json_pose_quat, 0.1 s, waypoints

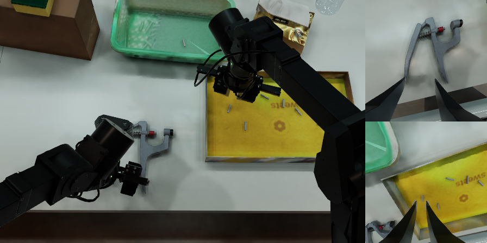R 403 -119 54, 10 -2 -99, -32 -95 -1, 18. L 235 126 40, 29 -11 -95, -27 -96 3, 56. Camera 3 3 850, 39 -2 -92, 0 -100 2
{"right": {"position": [0.403, -0.119, 0.054], "rotation": [0.001, 0.986, -0.160, 0.052], "gripper": 0.018}, "left": {"position": [0.235, 0.126, 0.040], "rotation": [0.034, 0.979, -0.133, 0.154], "gripper": 0.056}}

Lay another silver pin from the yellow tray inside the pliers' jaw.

{"right": {"position": [0.401, -0.122, 0.051], "rotation": [0.007, 0.986, -0.163, 0.045]}, "left": {"position": [0.241, 0.146, 0.046], "rotation": [0.109, 0.926, -0.283, 0.226], "gripper": 0.037}}
